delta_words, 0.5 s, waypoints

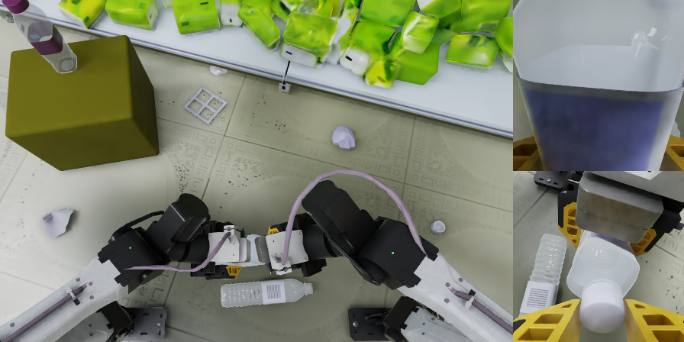R 33 671 88, -69 73 0, -21 -20 96, 26. L -46 747 86, 70 71 -1, 1 -1 -100, 52. Camera 893, 0 94 34, 100 0 0

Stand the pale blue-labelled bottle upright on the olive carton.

R left 2 down 3 near 5 tipnear 45 cw 47 close 6 L left 1 down 1 away 1 tipaway 1 close 34
